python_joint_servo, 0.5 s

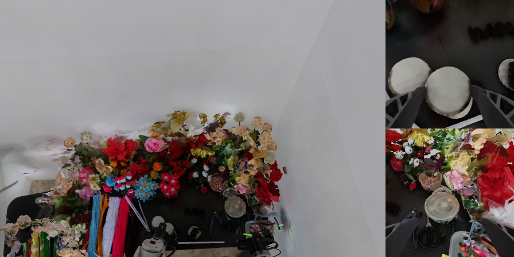R joints -138 -77 88 -109 6 4 -1, 255 -213 173, 81 9 -58, 14 -99 3, 82. L joints 114 -79 -77 -89 0 30 -5, 280 145 54, 49 -19 -85, -33 -94 2, 59. Camera 28 1 1495, 47 0 -88, -5 -100 -2
right.servo_j([-2.409, -1.336, 1.531, -1.901, 0.103, 0.066, -0.025])
right.gripper.move(0.082)
left.servo_j([1.982, -1.372, -1.347, -1.548, -0.008, 0.527, -0.085])
left.gripper.move(0.059)

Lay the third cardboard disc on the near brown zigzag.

left.servo_j([1.987, -1.359, -1.314, -1.511, 0.011, 0.475, -0.099])
left.gripper.move(0.048)
